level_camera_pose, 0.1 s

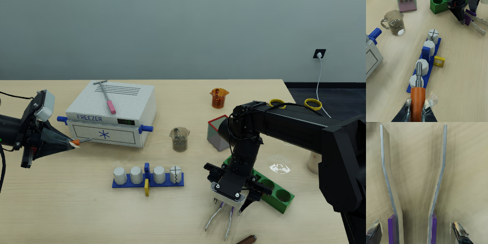R 118 585 361, -21 90 -38, -88 0 48, 64. L -256 409 404, 79 55 25, 31 0 -95, 13. Camera 605, 0 65 76, 100 0 0
R530646340479590462412500548064 L436602351579555525531500405013

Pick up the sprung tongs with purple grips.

R530646340479590462412500548026 L436602351579555525531500405000
